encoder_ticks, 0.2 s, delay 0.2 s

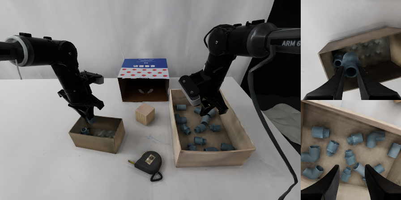R joints 13 102 -78 4 66 -93, 341 -184 144, 9 5 -99, 95 30 10, 37. L joints -8 102 -75 -3 64 9, 339 192 117, 5 -3 -100, -40 -92 1, 19. Camera -33 -29 482, 77 1 -63, 1 -100 -1
2193,3205,1160,2088,2801,995,37,1952,3209,1189,2014,2779,2147,19

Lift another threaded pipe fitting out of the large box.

2121,3342,1140,2074,2764,782,36,1959,3277,1152,2025,2795,2154,0
